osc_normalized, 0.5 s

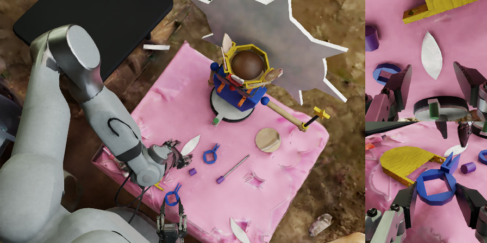R 190 70 43, 71 61 -36, 67 -74 6, 46. L 346 142 36, 50 -7 -86, 14 99 0, 49. Camera 158 -1 1275, 20 16 -97, 64 -77 0

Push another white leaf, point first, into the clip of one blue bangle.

[-0.004, 0.001, -0.001, 0.003, 0.003, 0.001, 1.00, 0.021, -0.007, -0.021, 0.001, -0.001, 0.011, 0.02]
